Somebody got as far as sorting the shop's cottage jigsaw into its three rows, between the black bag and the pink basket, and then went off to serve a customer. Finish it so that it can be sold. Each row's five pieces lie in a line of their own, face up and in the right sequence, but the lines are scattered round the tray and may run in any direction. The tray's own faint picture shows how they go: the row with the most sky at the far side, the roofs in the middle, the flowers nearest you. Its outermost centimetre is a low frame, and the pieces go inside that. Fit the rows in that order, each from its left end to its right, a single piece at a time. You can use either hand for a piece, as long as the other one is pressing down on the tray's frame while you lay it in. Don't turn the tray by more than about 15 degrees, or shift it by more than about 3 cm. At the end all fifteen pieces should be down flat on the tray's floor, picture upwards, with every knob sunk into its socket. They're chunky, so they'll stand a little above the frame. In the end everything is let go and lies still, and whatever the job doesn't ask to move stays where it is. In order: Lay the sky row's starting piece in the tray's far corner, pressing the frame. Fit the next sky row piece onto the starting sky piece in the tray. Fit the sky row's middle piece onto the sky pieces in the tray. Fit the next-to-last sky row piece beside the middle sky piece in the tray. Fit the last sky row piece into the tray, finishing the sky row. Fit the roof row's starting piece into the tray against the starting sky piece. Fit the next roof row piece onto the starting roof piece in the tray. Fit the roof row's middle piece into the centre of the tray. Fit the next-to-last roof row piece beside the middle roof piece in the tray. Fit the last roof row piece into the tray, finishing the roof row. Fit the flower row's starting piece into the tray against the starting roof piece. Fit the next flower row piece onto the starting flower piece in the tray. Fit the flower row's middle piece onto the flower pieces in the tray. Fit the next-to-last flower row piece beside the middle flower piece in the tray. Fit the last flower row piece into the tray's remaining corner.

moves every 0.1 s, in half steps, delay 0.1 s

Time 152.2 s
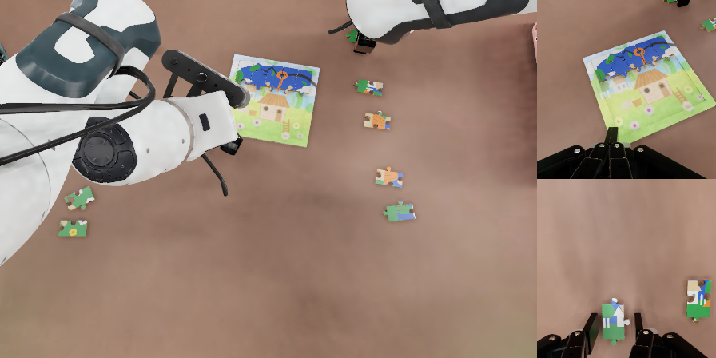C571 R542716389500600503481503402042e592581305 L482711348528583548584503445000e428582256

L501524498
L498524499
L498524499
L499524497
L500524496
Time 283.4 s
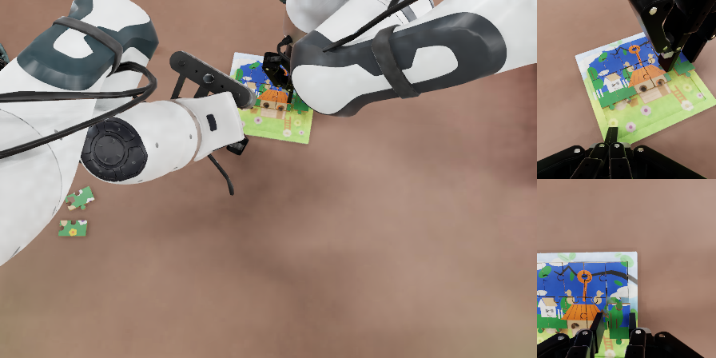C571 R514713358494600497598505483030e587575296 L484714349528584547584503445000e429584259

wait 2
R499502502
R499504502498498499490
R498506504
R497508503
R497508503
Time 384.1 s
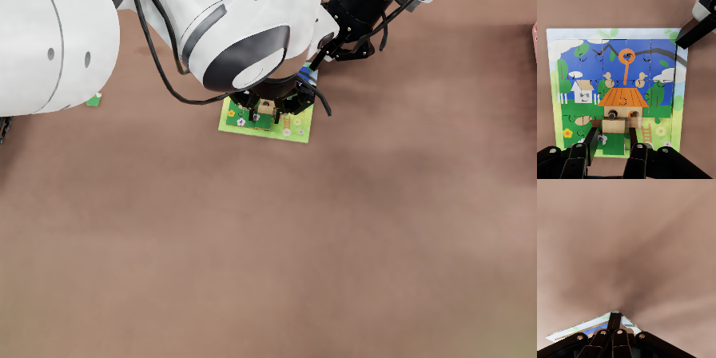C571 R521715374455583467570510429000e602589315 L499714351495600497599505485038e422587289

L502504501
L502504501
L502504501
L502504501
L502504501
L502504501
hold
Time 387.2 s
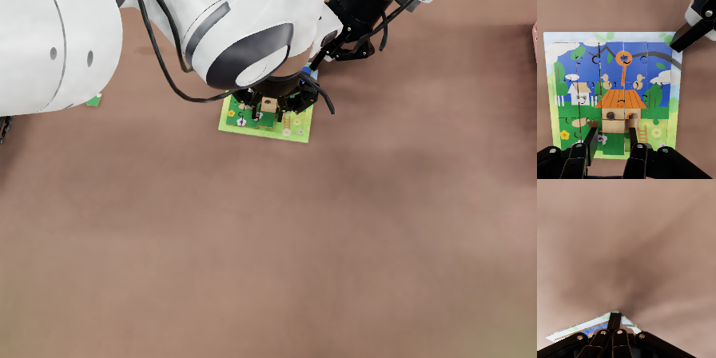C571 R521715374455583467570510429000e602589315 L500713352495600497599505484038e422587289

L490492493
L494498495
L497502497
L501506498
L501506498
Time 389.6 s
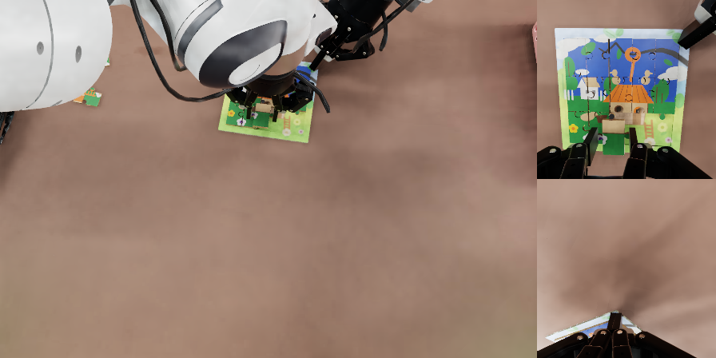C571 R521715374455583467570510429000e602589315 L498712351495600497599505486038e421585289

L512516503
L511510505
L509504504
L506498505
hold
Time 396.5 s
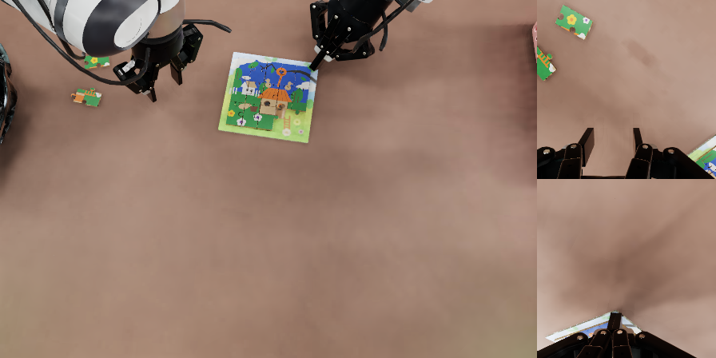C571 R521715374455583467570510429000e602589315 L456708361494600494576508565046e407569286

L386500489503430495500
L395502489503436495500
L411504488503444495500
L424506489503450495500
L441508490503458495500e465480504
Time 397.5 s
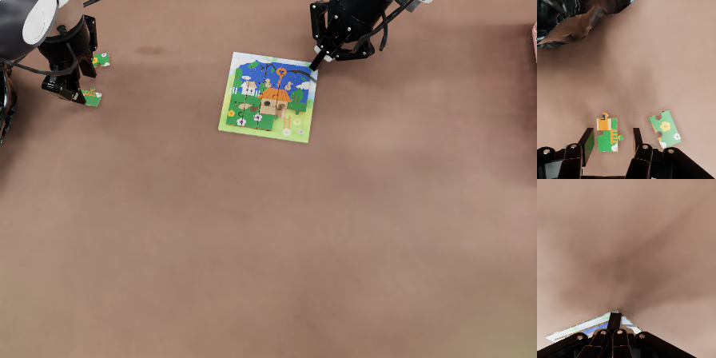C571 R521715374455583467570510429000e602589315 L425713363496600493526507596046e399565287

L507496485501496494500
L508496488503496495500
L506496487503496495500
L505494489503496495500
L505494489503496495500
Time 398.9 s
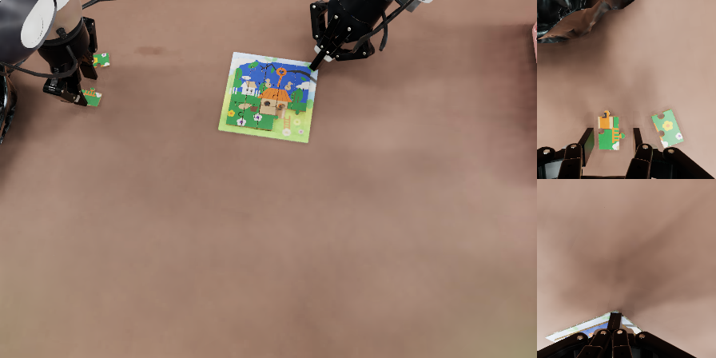C571 R521715374455583467570510429000e602589315 L426713362498600494524506597046e398564287

L500496496
hold
hold
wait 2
L501506498
L501512498500496500500
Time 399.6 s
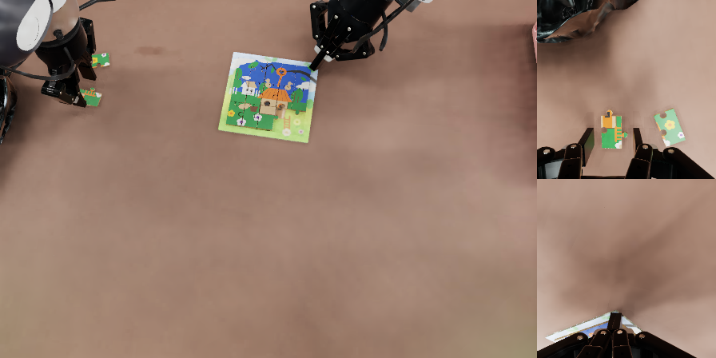C571 R521715374455583467570510429000e602589315 L426712362499600494524506597046e397563287

L500512500
L499514502
L498518504
L498518504
L498520504
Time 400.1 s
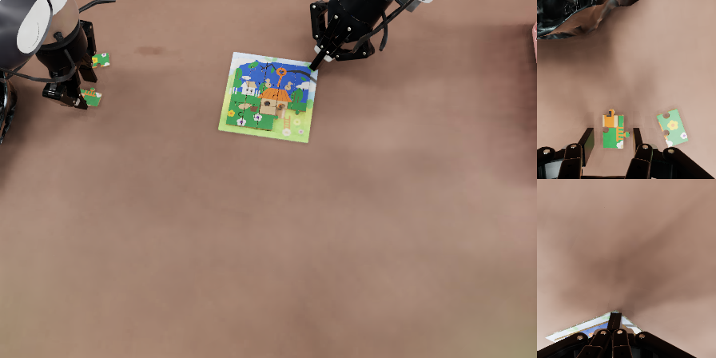C571 R521715374455583467570510429000e602589315 L426713361500600494522506597046e397563287

L499518506
L499518506
L498518508
L498518508
L497518507
L497516507
L497516507
L498516510
L498516510
L498516508
L498516508
L498516508
L498516508
L498516508
L498516508
L500512509
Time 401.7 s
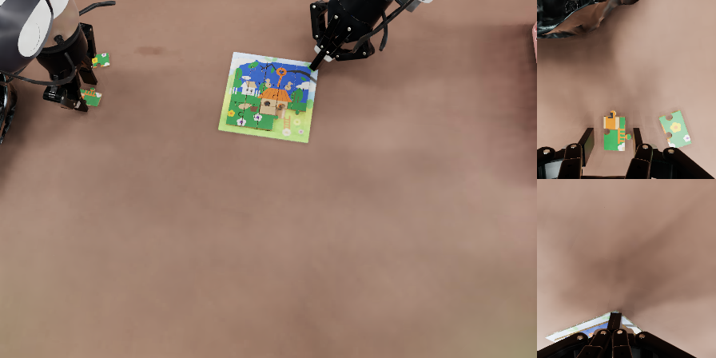C571 R521715374455583467570510429000e602589315 L426715360500600494522506597046e398564287

L503506508
L505502509
L506498507
L504498506
L504498506
L504498506
L504498506
L504498506
L504498506
L503500503
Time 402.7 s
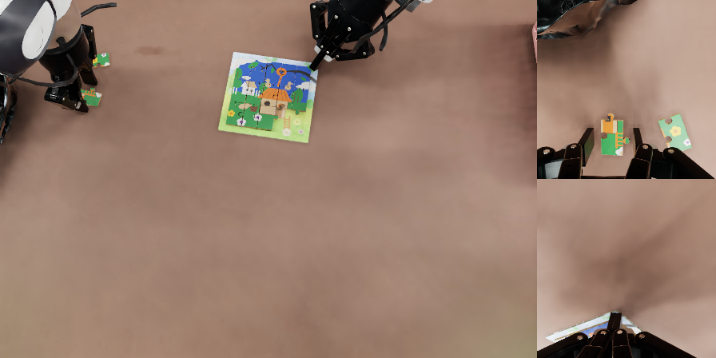C571 R521715374455583467570510429000e602589315 L426716361499600495522506597046e399565288

hold
hold
hold
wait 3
L500498500498502499476
L500498500498502499476
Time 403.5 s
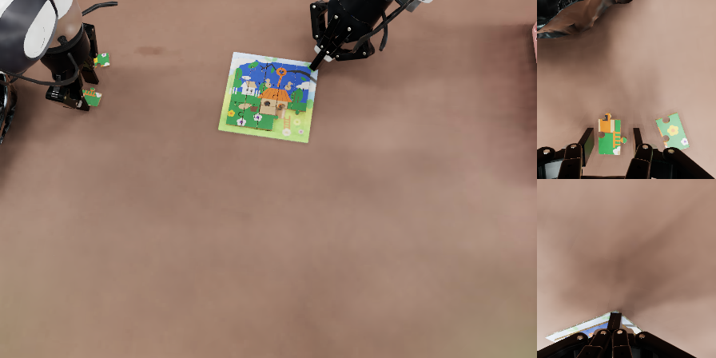C571 R521715374455583467570510429000e602589315 L426716362499600495522505597046e399565288

L500498500498502499478
L498500499498502499493
L496500498498500499493
L496500498500500500493
hold
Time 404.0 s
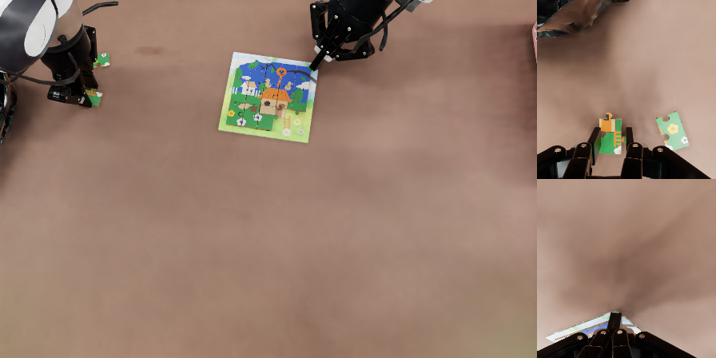C571 R521715374455583467570510429000e602589315 L426716361500600494522506597030e399565288

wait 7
L498496499
L498494499
L498488499
L498482499
L503470499500502500490
L505458498500504500490
L520452494500512500490
L530452492499520502490
L550456488501530503490
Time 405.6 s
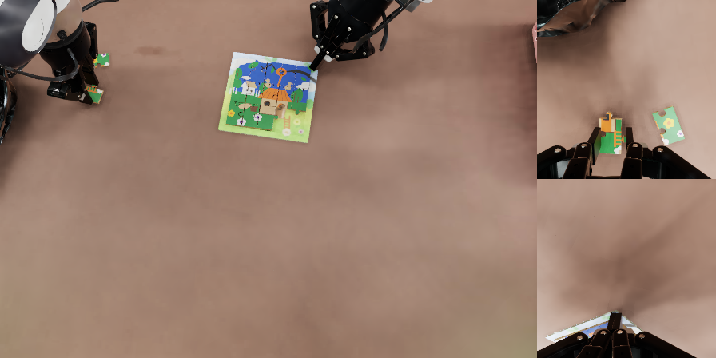C571 R521715374455583467570510429000e602589315 L428713362500600494524506597030e398564287

L564464485501538503490
L584470484501548503490
L598476483503554503490
L613482484503562503490
L621488485505568504490
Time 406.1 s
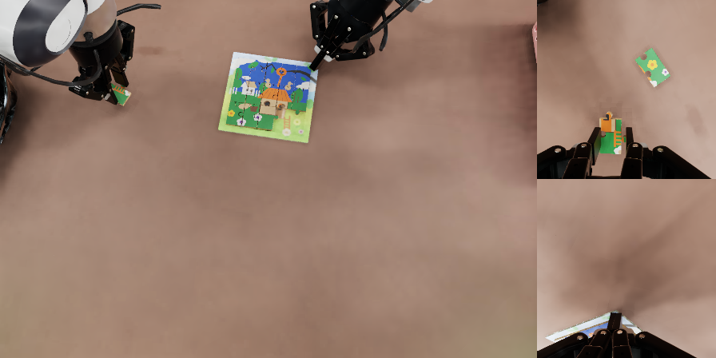C571 R521715374455583467570510429000e602589315 L442708359500600495549505587030e399564285

L629494487504572506490
L637500490504576506490
L640506492506578507490
L643508495506580507490
L640510496506578507490
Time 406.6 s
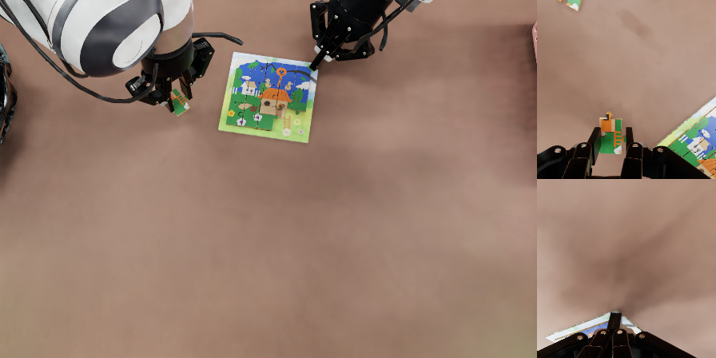C571 R521715374455583467570510429000e602589315 L468706354499600496583502555030e406568284

L638512497506574505490
L628514499506570505490
L618514502506564505490
L604518504506556505490
L592518505506550505490
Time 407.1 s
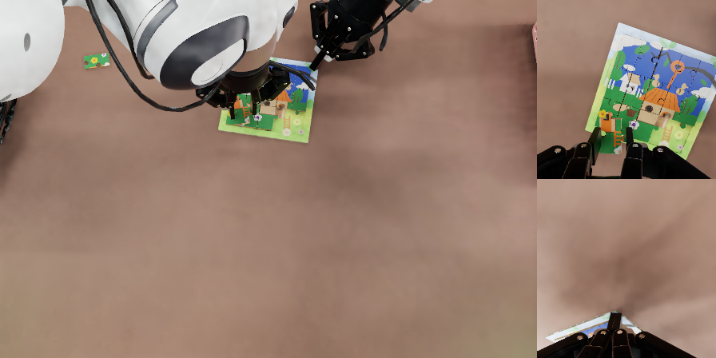C571 R521715374455583467570510429000e602589315 L493707350499600499599501513030e416577286

L576522506506542505490
L563522507506534507490
L542522508506524507490
L531518510506518505490
L517512510506510505490
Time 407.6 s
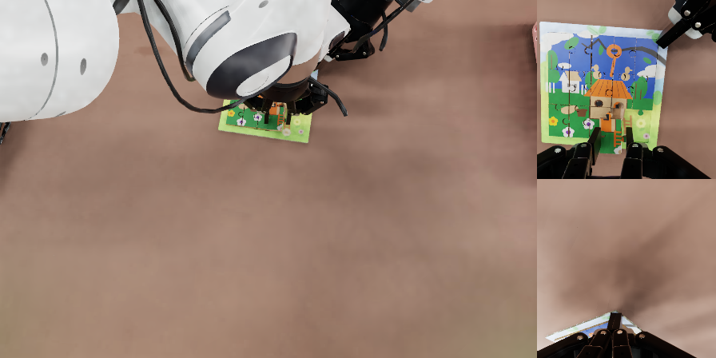C571 R521715374455583467570510429000e602589315 L505711349499600500599501490030e421585288

L509504509505506504490
L506500507505504504490e500508509
L504496506505504504490
L504496506505504504490
L501496507
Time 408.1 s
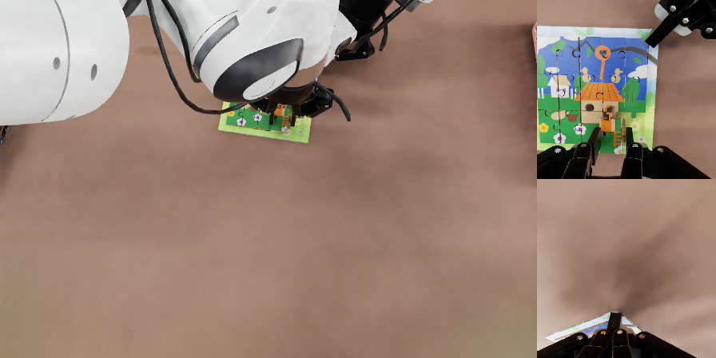C571 R521715374455583467570510429000e602589315 L507713349498600501599502487030e422587288

L501498507
L501498507
L501498507
L501498507
L501498507
L502498505
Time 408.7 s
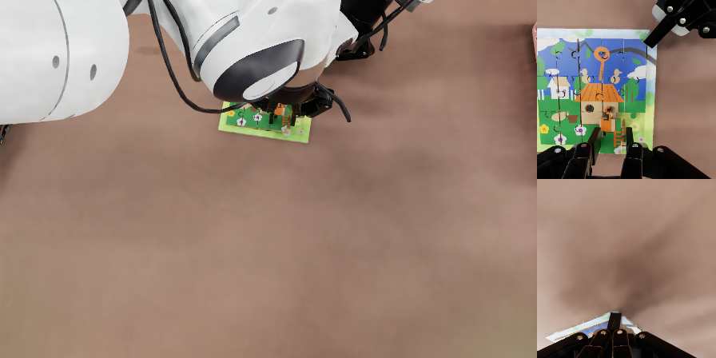C571 R521715374455583467570510429000e602589315 L506712350498600501599502485030e422587289

L502500505
L501502503
hold
hold
hold
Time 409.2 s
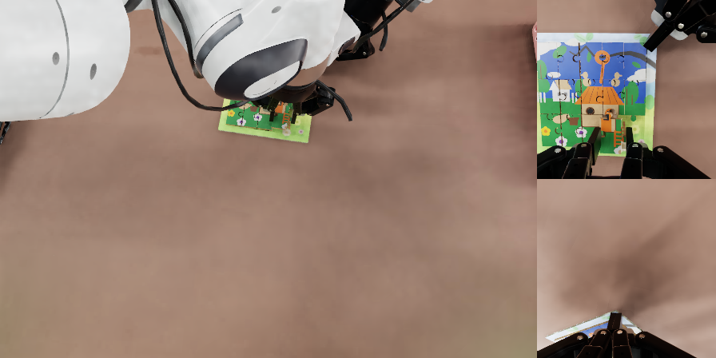C571 R521715374455583467570510429000e602589315 L507712350497600502599504485030e422588289

hold
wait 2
L500504500
L502506501
L502506501
L502506501
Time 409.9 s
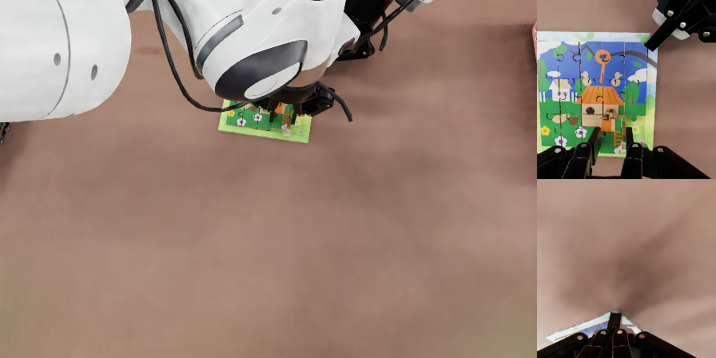C571 R521715374455583467570510429000e602589315 L507713350496600502599504486030e423588289

L502504501
hold
L502502501
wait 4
L502502501
L503504499
L504504500
L504504502
L504504502
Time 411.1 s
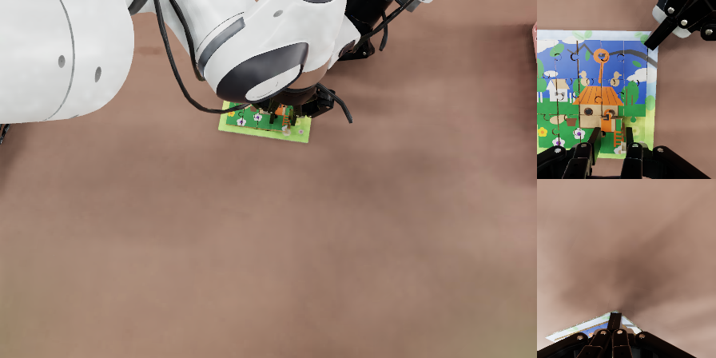C571 R521715374455583467570510429000e602589315 L507714350496600502599504486030e423589289

L504502502
L504502502
L502504501
hold
hold
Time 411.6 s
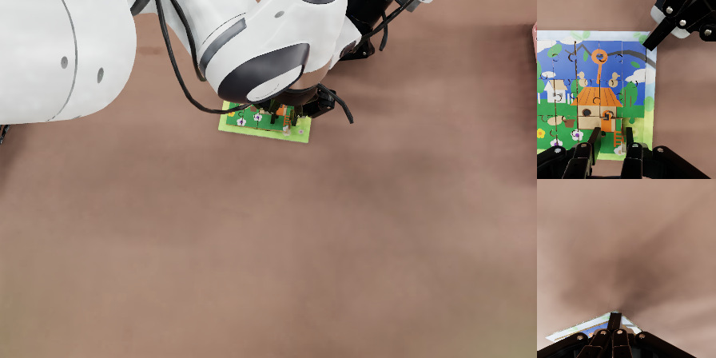C571 R521715374455583467570510429000e602589315 L507714350496600502599504486030e423589290

hold
hold
hold
hold
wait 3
L500500500500500500514
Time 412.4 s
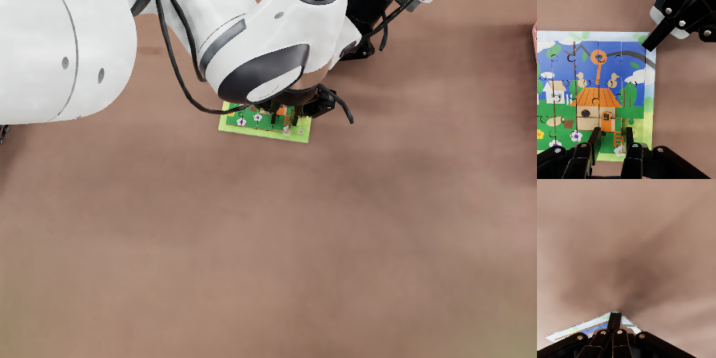C571 R521715374455583467570510429000e602589315 L507714350497600502599504486030e423590290

L500498500500500500509
L500498500500500500509
hold
hold
hold
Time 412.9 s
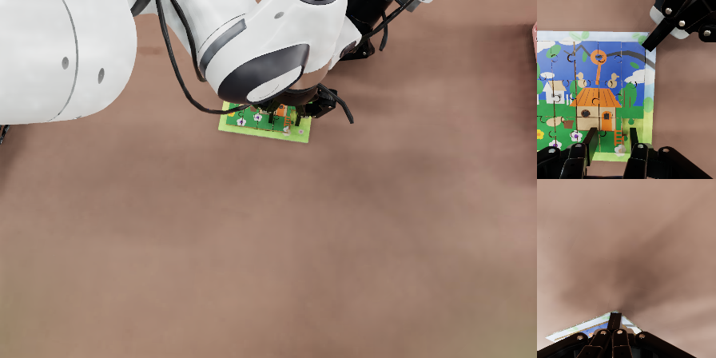C571 R521715374455583467570510429000e602589315 L507714350497600503599504486039e423590290

hold
L500492500
L500484500
L498476499
L496468498
L493462497
L489460495
L485462495498498504500
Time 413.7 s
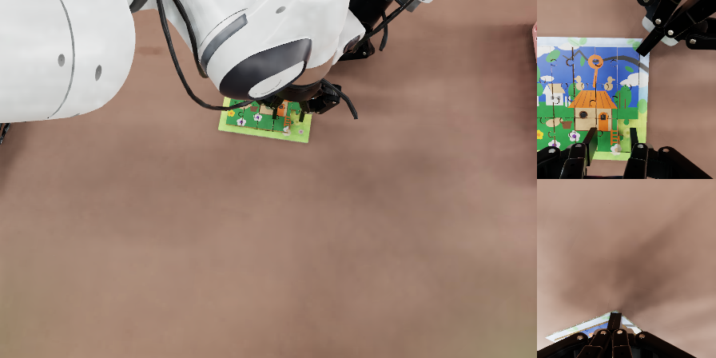C571 R521715374455583467570510429000e602589315 L509711351498600503599502486039e423589289

L480466495498496504500
L472472498498490504500
L462476500498486504500
L447480504498478504500
L436482506497472503500
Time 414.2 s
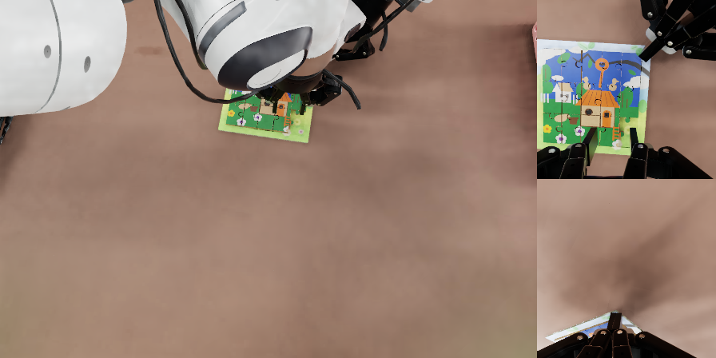C571 R521715374455583467570510429000e602589315 L508707352498600503600502491039e422587289

L424484507495464502500
L417484508495458502500
L408486508494450499500
L402488508492444498500
L395490509493436497500
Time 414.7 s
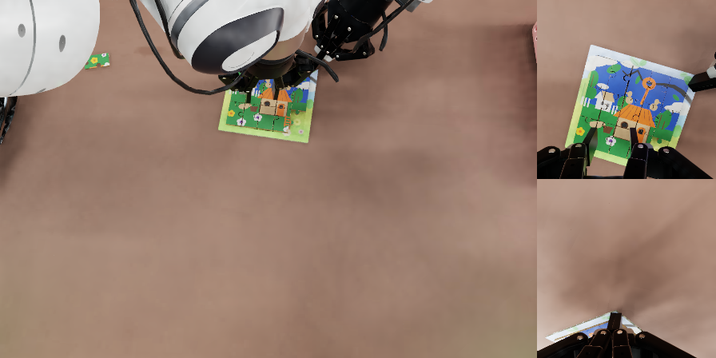C571 R521715374455583467570510429000e602589315 L496707358495600503599505516039e418583290

L389490513493430497500
L381490514494426495500
L379490515494424495500
L377490514494420495500
L377490514494418495500
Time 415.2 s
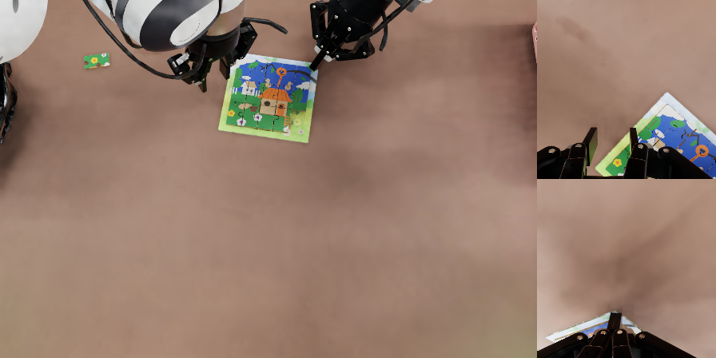C571 R521715374455583467570510429000e602589315 L476707365494600499582506557039e413577290

L380492513494418493500
L381494514494420493500
L385496511496422494500
L389496511496424494500
L399496509496428494500
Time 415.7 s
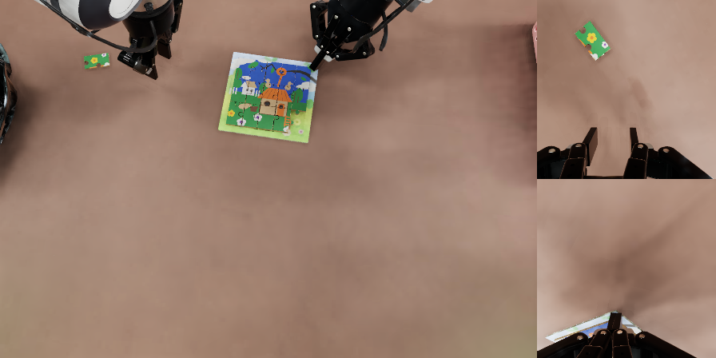C571 R521715374455583467570510429000e602589315 L454709372495600496543506590039e407573292

L406496508496432494500
L415498507496438494500
L424500507497442492500
L437500504497450492500
L445502501497456492500
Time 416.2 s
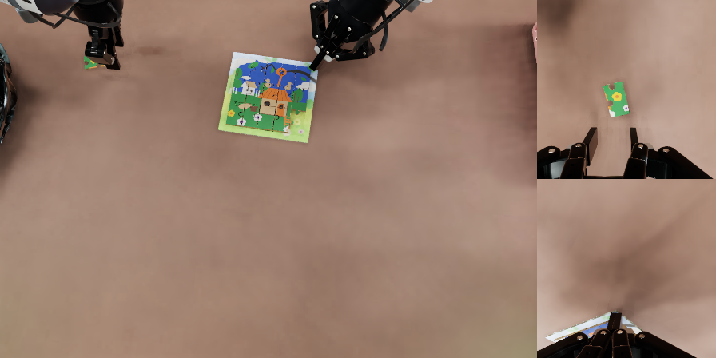C571 R521715374455583467570510429000e602589315 L436711377497600494504506600039e403571294

L457502498497464492500
L467504496499470493500
L478504494498478495500
L486504491498484495500
L493502492500490496500e489492499
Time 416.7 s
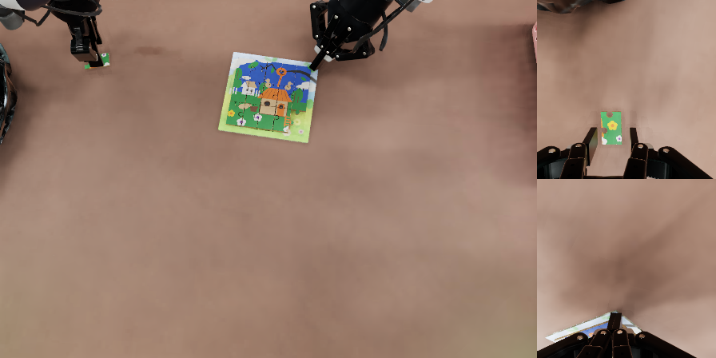C571 R521715374455583467570510429000e602589315 L429712379499600493486507599039e402571295

L495500491500492496500e489492499
L497500492500494496500
L495498491500496496500
L495498491500496496500
L496498489
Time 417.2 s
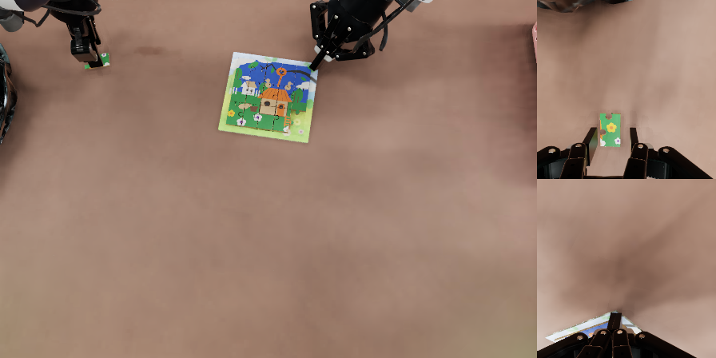C571 R521715374455583467570510429000e602589315 L428713379500600493484507598039e401571296

L496496489
L498496490
L498496490
L498496490
L498496490
L498496490
L498496490
L501494489
L502492490
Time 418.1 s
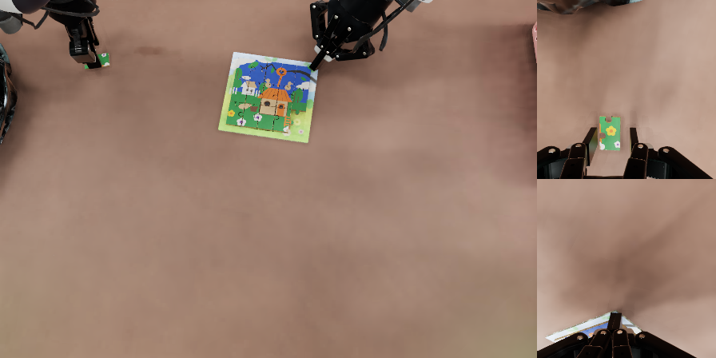C571 R521715374455583467570510429000e602589315 L428714379500600493483507598039e401571296

L503492493
L504492495
L503494497
L503496499
hold
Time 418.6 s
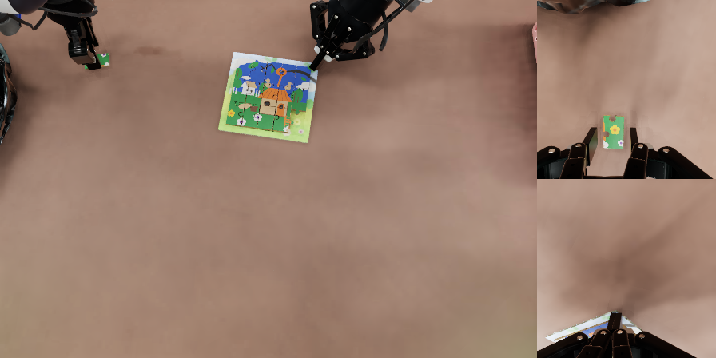C571 R521715374455583467570510429000e602589315 L428713378502600493482507598039e400570295

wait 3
L501506498
L501512498498504499500
L500512500
L499516502
L498518504
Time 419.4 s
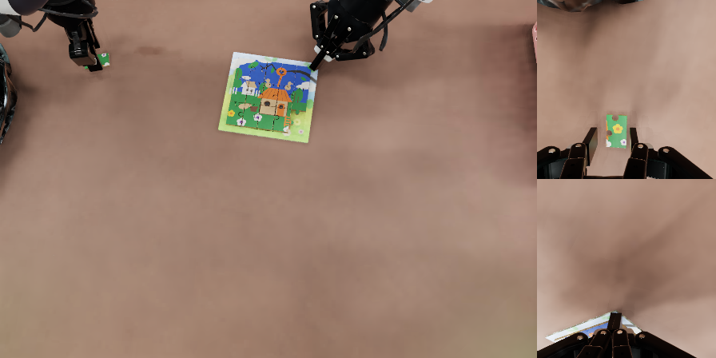C571 R521715374455583467570510429000e602589315 L428713377502600492482508598039e400570295

L497518505
L497520505
L497518507
L498518508
L498518508
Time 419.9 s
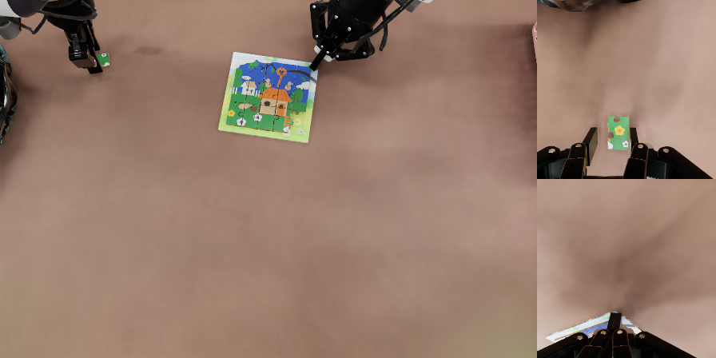C571 R521715374455583467570510429000e602589315 L428714377503600492482509598039e400570296

L498516510
L498516510
L498516510
L498516510
L498516510
L498516510
L500512509
L503506508
L505500509
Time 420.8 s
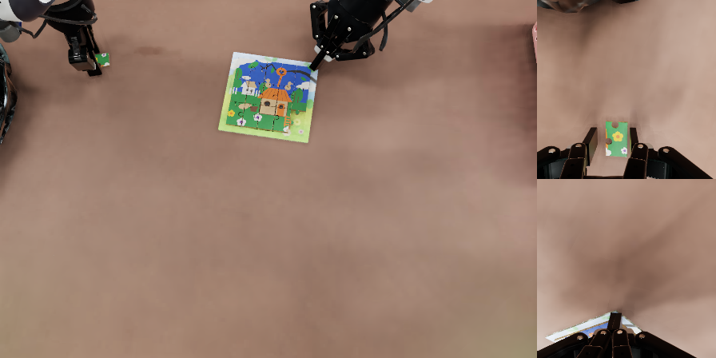C571 R521715374455583467570510429000e602589315 L427716377502600492483508598039e401571296

L505498509
L506496507
L506498507
L504498506
L504498506
L504498506
L504498506
L504498506
L504498506
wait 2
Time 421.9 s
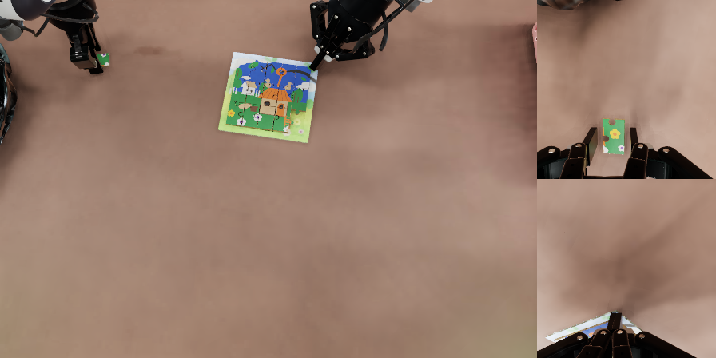C571 R521715374455583466570510429000e602589315 L428716378502600493483508598039e401572297

hold
hold
hold
L499500497500502500476
L499500497500502500476
L499500497500500500478
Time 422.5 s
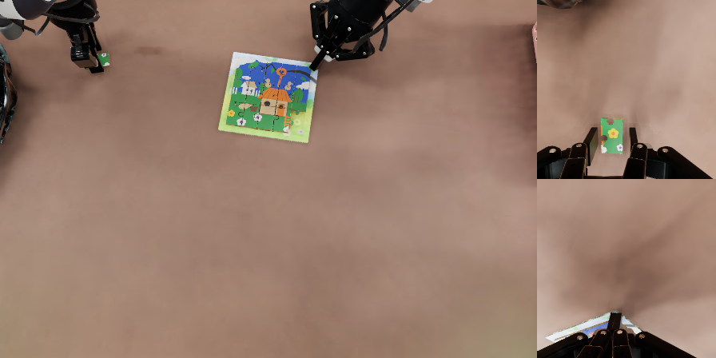C571 R521715374455583466570510429000e602589315 L428716378502600493484508598031e401572297

L499500497500500500492
L499500497500500500492
L499500497500500500492
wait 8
L499496497
L499494497
L499488497
L499482497
L502472496
L504462495500504500490
L512456492500508500490
L518454489499514502490
L531458486499522502490
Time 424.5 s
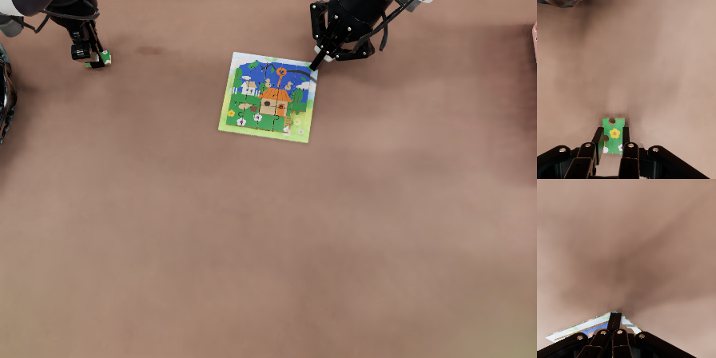C571 R521715374455583466570510429000e602589315 L429714378503600492485508599023e401571296

L539462483500530504490
L549468481502540505490
L559472477502546505490
L572476474502552505490
L580478471502558505490
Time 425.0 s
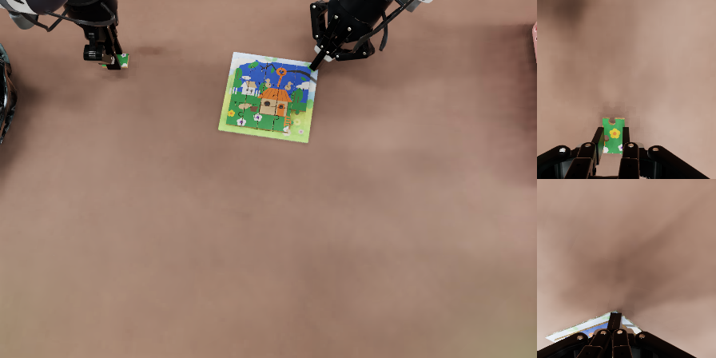C571 R521715374455583466570510429000e602589315 L439710374503600491506509599023e402570293

L589480470502564505490
L595482471502568505490
L601486472502574505490
L607492474502576505490
L610498476504580506490
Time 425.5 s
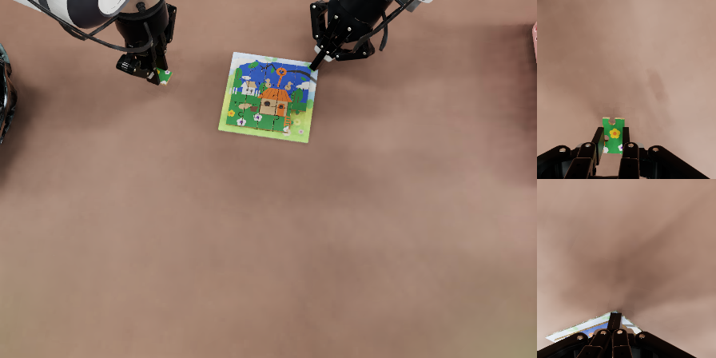C571 R521715374455583466570510429000e602589315 L458706365501599490546509588023e405571291

L614502478504580506490
L616506478506580507490
L615506480506580507490
L611506483506578507490
L610506485506576507490
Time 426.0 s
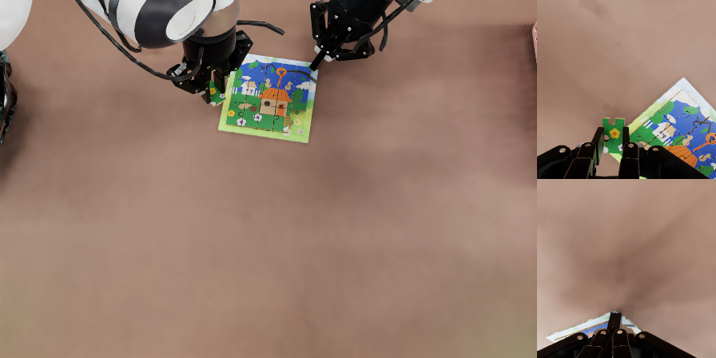C571 R521715374455583466570510429000e602589315 L481706357497599490584508554023e412576291

L603508488506570507490
L599508491506566505490
L588512494506560505490
L580514497506556505490
L570514501508548506490
